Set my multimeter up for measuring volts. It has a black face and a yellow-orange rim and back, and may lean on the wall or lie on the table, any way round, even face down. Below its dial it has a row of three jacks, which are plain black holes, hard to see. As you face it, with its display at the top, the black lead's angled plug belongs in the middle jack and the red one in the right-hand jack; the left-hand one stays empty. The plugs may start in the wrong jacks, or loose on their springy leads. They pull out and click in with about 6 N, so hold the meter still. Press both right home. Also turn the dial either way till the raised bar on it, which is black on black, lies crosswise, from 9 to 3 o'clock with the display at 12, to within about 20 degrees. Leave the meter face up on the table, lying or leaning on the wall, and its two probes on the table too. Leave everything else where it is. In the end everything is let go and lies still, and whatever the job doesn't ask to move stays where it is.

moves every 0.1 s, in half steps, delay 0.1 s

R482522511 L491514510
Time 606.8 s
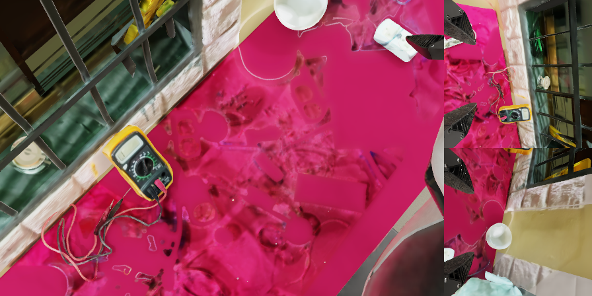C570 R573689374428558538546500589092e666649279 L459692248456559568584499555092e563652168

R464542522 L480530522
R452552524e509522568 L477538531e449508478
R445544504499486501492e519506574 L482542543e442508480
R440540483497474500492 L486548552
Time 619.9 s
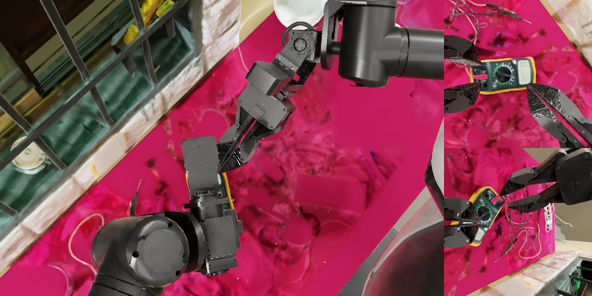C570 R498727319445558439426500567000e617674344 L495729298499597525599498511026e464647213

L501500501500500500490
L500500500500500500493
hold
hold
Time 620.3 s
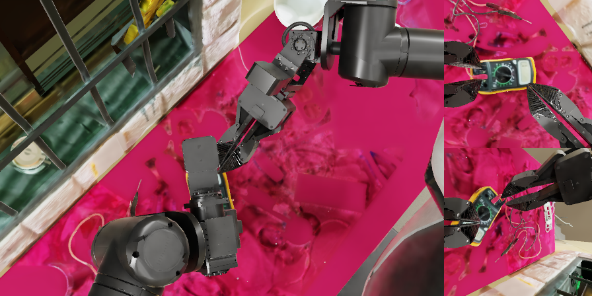C570 R498727319445558439426500567000e617674344 L495729298499597525599498511016e464647214

hold
hold
R486520482501500501490 L506512503
R473540465 L510524504501498501500
R480536463 L509522502
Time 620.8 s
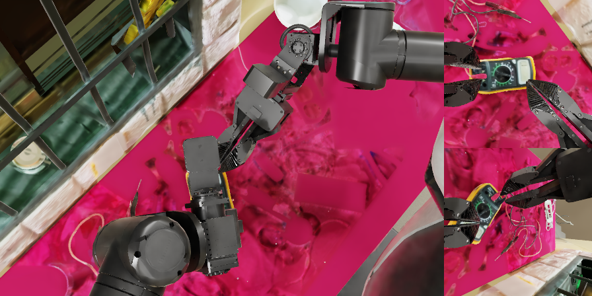C570 R495729318444558441426499568000e616675343 L496730298499597526599498512015e464648214

R492530479 L508524497
R494532495 L504526501
R498524496 L506528500
R501510496 L503524500
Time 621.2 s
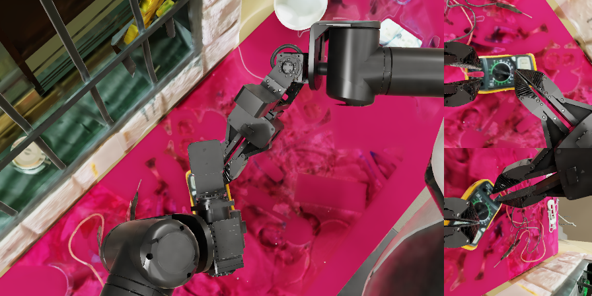C570 R493735314444558440426499567000e612677340 L497735299498596526599498512015e466650214

L501514499
L497508497
L497508497499500501486
L498506496499500501486
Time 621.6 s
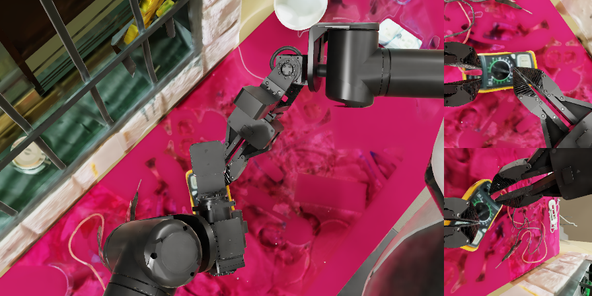C570 R493736314445558440426499567000e612677340 L497737299499596527599498512013e466651214

L501506496500500500491
L501506496500500500492
L501506496499500499492
L501506496499500499492
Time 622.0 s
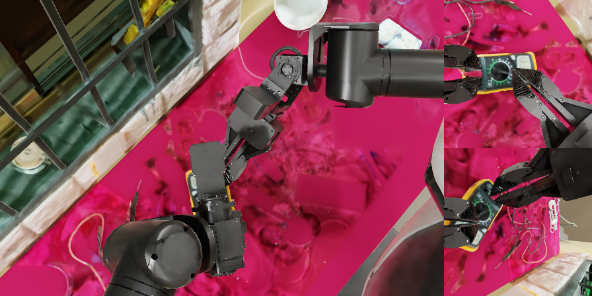C570 R493736314445558440426499567000e612677340 L497737299498596527599498512009e466651214

R500506500 L501506496
R500512500 L501506496
R501510501 L501498496
R501506501 L503490494
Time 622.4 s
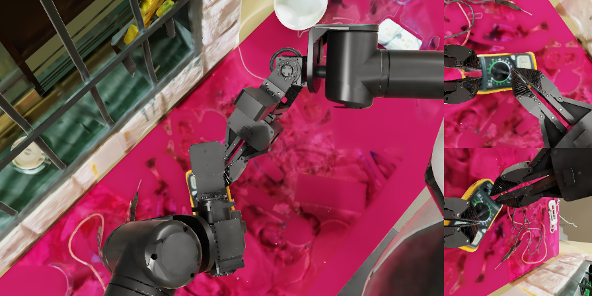C570 R493736314444557440426499567000e612677340 L497737299498596527599498512009e466651214

R503506503 L503476494
R503506503 L503468494500498500492
R504506504 L503468497
R503504503 L507482498500488500492
